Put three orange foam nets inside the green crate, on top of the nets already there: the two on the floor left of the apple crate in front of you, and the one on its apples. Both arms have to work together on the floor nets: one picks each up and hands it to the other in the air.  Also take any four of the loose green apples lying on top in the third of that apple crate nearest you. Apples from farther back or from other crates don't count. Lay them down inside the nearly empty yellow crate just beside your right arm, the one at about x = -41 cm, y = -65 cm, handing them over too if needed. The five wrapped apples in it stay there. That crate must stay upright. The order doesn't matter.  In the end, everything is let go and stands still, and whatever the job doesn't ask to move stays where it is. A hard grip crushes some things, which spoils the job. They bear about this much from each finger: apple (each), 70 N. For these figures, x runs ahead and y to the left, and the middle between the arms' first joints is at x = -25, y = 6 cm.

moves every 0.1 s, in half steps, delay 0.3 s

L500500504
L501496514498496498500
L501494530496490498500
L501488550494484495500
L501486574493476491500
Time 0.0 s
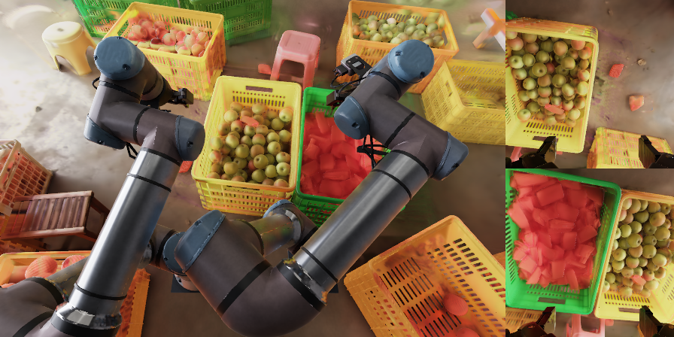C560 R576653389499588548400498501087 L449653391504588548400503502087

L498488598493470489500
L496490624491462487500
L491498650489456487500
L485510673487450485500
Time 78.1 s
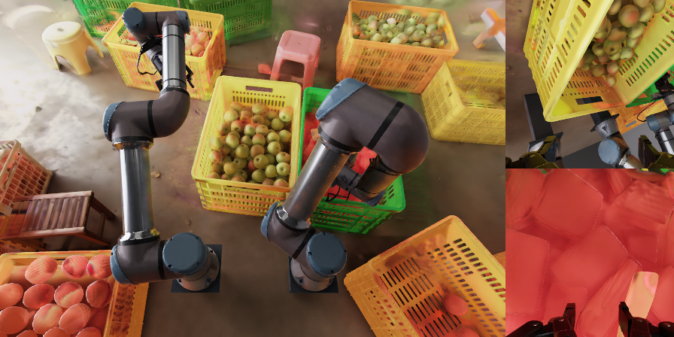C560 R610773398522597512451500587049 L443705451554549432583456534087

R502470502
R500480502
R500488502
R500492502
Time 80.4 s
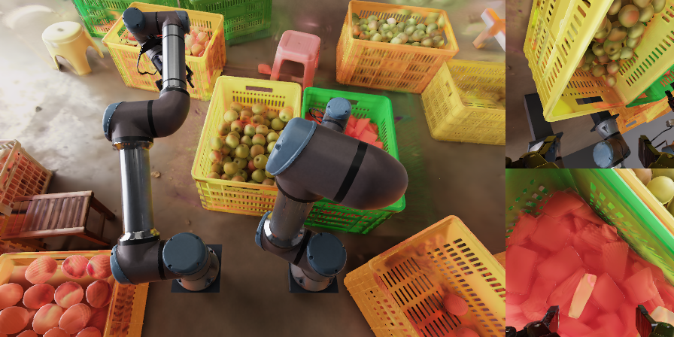C560 R587738406517598513443499582081 L443705451554549432583456534087

R498498500
hold
R479502510500494502500
R427508531497478506500
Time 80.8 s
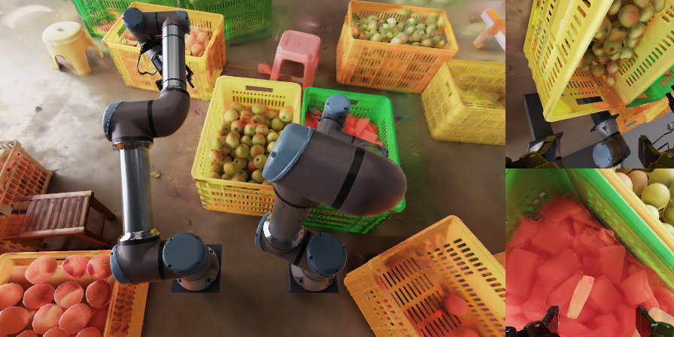C560 R586736406517598512443500582081 L443705451554549432583456534087

R346516557493458513500
R254526573486434521500
R283524561486444517500
R224528552484430521500
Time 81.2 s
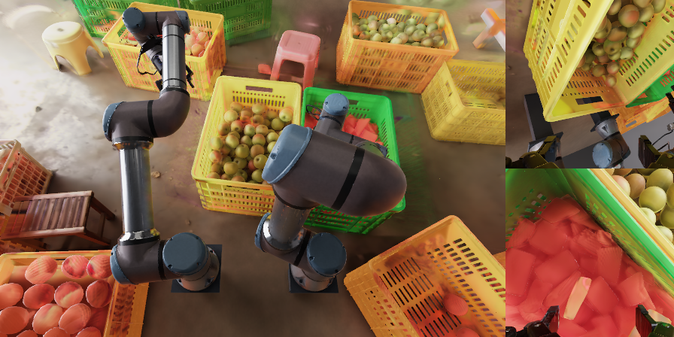C560 R581736409515598513439499579081 L443705451554549432583456534087

R290522532487448515500
R239528515484438517500
R211530494480432518500
R264526489485444515500
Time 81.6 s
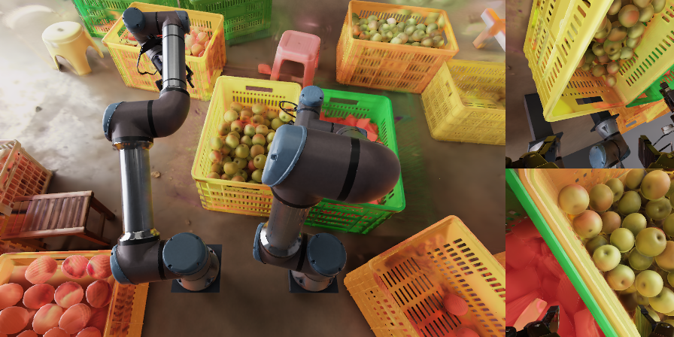C560 R551739417504599510420497560081 L443705451554549432583456534087

R265526473483446514500
R314522470487456511500
R370518475489470507500
R417512482494480503500
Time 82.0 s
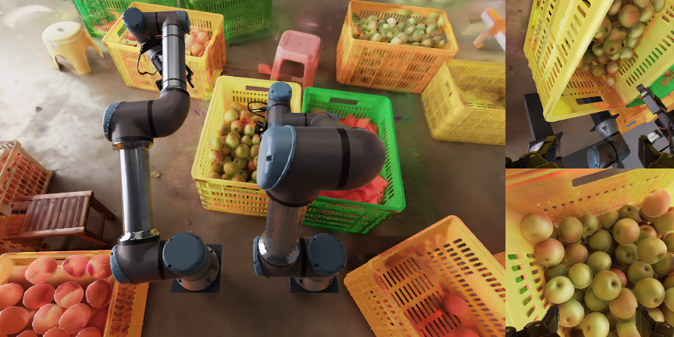C560 R521742417495600503408495539081 L443705451554549432583456534087

R457508490496490502500
R480506494
R492506497
R496506498
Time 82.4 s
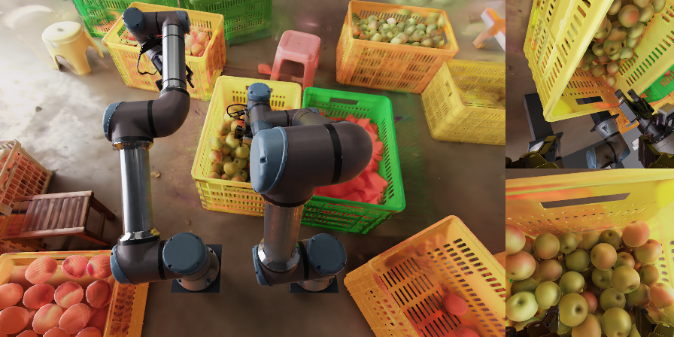C560 R506743414492600498404493528081 L443705451554549432583456534087

R500506500
R500504500
hold
hold
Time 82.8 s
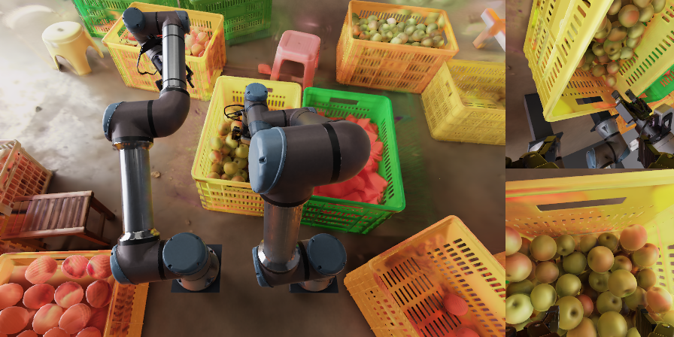C560 R505744413492600497404493527081 L443705451554549432583456534087

R493514507500496500500
R470552521496488502500
R440608536491476505500
R409666545489466507500
R389710542485458509500
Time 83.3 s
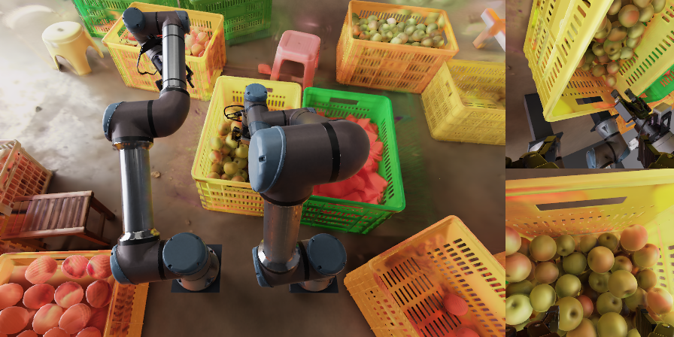C560 R504745414492600497404493526081 L443705451554549432583456534087

R386722531485458509500
R404694517487464507500
R433638508491476505500
R460584502496486504500
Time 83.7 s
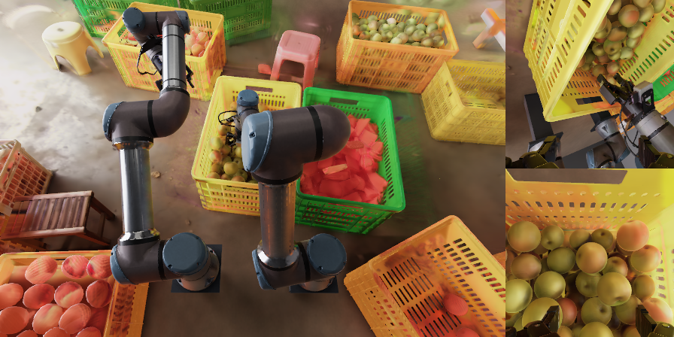C560 R493765419490599491401492512081 L443705451554549432583456534087

R480544500498492502500
R490520499
R496508500
R498504500
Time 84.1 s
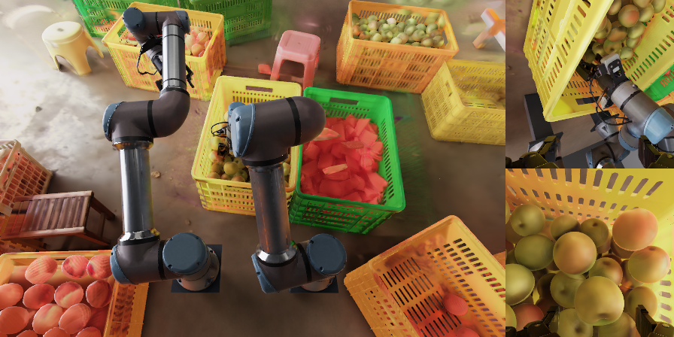C560 R486781420489598486401490503081 L443705451554549432583456534087

hold
hold
hold
R498510500
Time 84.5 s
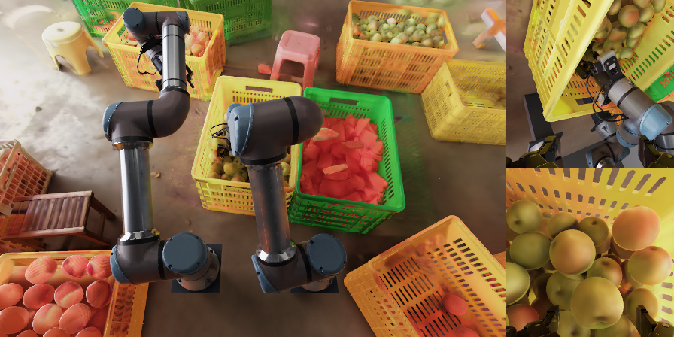C560 R485782420489598486401490502081 L443705451554549432583456534087

R496522502
R496526502
R494534499
R494538497
R494542495
R494546495
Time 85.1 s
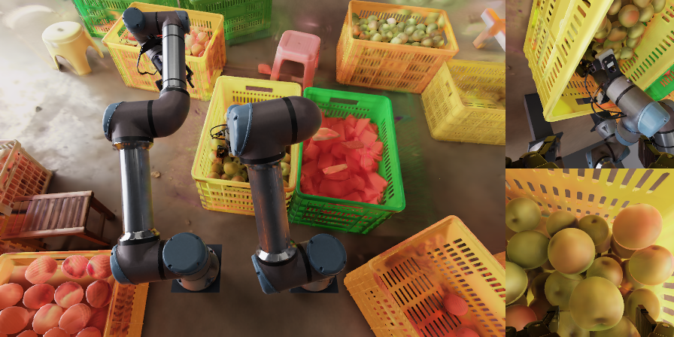C560 R484785420489598486401490502081 L443705451554549432583456534087

R495546493
R495546493
R497544494
R496534496
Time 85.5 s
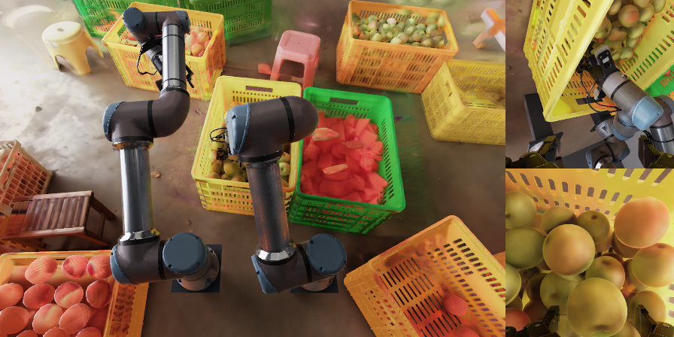C560 R484790420489598486401490502081 L443705451554549432583456534087

R498522496
R500514498
R500506498500500500460
R500504498500500500460
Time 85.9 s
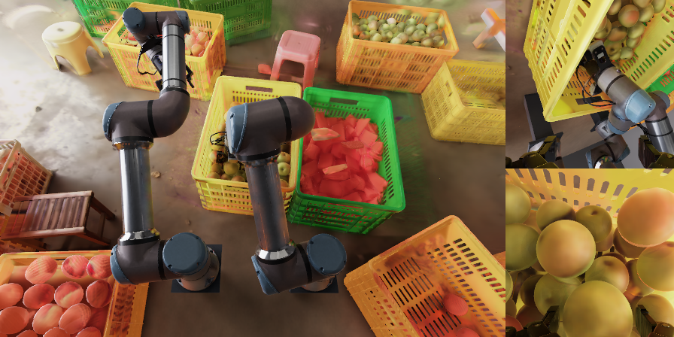C560 R483795419489598486401490502081 L443705451554549432583456534087

R500502500500500500460
hold
R500500498500500500460
R500500498500500500460
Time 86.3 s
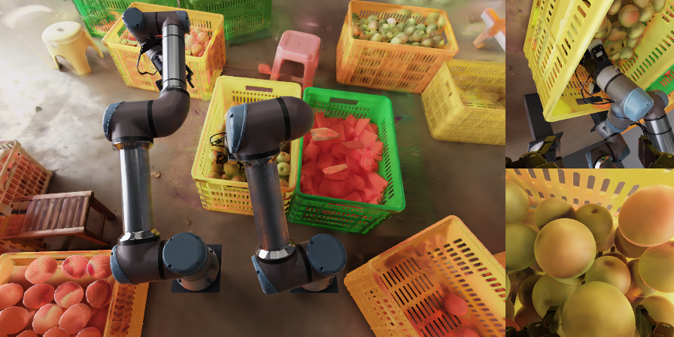C560 R483795419489598486401490502072 L443705451554549432583456534087

R500500498500500500460
hold
hold
hold
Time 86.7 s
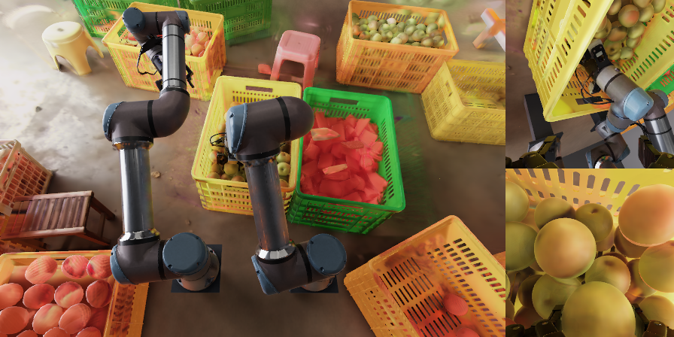C560 R483795419489598486401489502072 L443705451554549432583456534087

hold
R502488500
R504476502
R504464504
R505454507
R505448511
R507446511
R507448511
R505460511
R503472508
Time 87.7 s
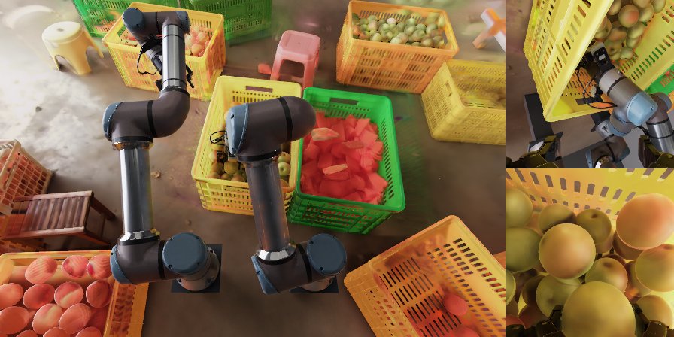C560 R484791419489598486401490502072 L443705451554549432583456534087

R503482508
R501488506
R501490506
R501492506
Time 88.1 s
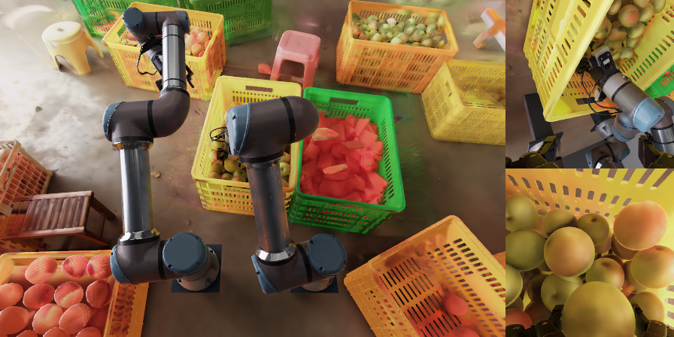C560 R484787420489598486401490502072 L443705451554549432583456534087

R501492506
R502494504
R502496502
hold
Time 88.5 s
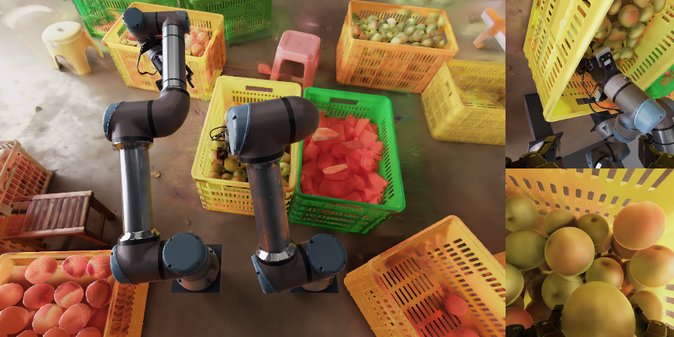C560 R484786420489598486401489502072 L443705451554549432583456534087

hold
hold
hold
hold
